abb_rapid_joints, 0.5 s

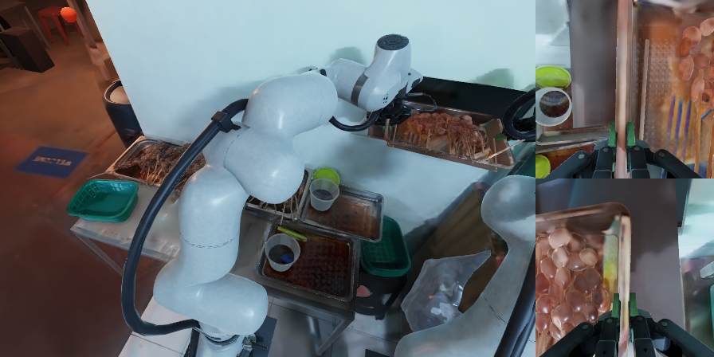R joints 2 21 -30 -84 42 116 -33, 717 -452 491, 44 29 -85, 1 -95 -31, 12. L joints 0 20 -33 -87 9 128 -31, 666 -94 488, 32 -25 -91, -3 -97 26, 13. Camera -154 82 1055, 63 19 -75, 29 -96 0
T_ROB_R: MoveAbsJ [2.2,21.2,-30.3,-84.1,41.8,115.5,-33.5], vmax, fine, tool0;
T_ROB_R: g_MoveTo 12.3;
T_ROB_L: MoveAbsJ [0.3,20.2,-32.6,-87.1,8.9,128.2,-31.2], vmax, fine, tool0;
T_ROB_L: g_MoveTo 13.2;

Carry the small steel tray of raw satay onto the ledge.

T_ROB_R: MoveAbsJ [1.3,24.5,-29.3,-81.4,44.0,117.1,-34.3], vmax, fine, tool0;
T_ROB_R: g_MoveTo 0.0;
T_ROB_L: MoveAbsJ [-0.2,22.0,-31.9,-86.1,8.9,127.4,-33.1], vmax, fine, tool0;
T_ROB_L: g_MoveTo 0.0;
